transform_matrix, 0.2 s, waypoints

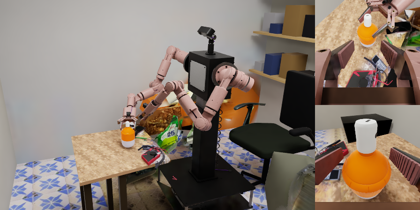R 543 32 126, 33 87 -38, 94 -35 0, 80. L 478 117 214, 35 -53 -77, -83 -55 0, 51. Camera 942 1673 906, -32 -88 -34, -94 35 0
right matrix: 0.136 0.936 0.325 0.543 0.350 -0.353 0.868 0.032 0.927 -0.004 -0.376 0.126; gripper: 0.080
left matrix: 0.422 -0.834 0.355 0.478 -0.641 -0.551 -0.535 0.117 0.642 -0.002 -0.767 0.214; gripper: 0.051

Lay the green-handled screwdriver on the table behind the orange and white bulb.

right gripper: 0.081
left matrix: 0.423 -0.834 0.354 0.478 -0.640 -0.551 -0.535 0.117 0.641 0.000 -0.768 0.214; gripper: 0.052
